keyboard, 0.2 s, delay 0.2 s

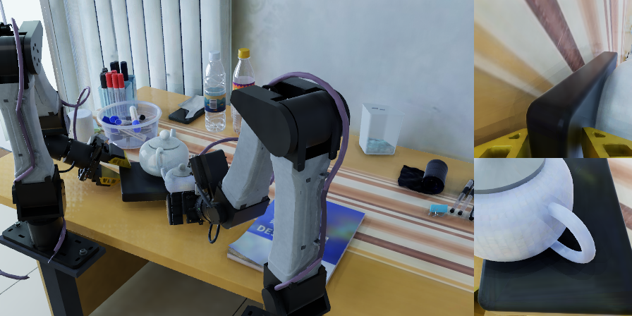R -74 602 813, -29 55 78, 95 8 29, 92. L -263 604 951, 82 53 20, 50 -85 18, 31. Camera 639, 0 51 86, 100 -1 0

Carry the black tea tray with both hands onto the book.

R> x41 L> d1 r1 x4
